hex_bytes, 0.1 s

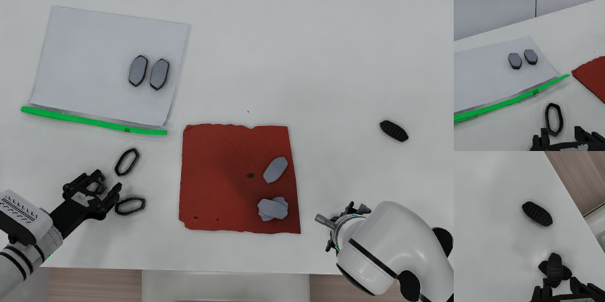R 85 797 -62, 0 100 0, -48 0 -88, 30. L -346 794 14, 34 73 59, 86 0 -51, 42. Camera 843, -14 99 9, 99 14 0

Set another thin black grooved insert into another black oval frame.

85C7FD8588008008007CC8248048968008008004E6
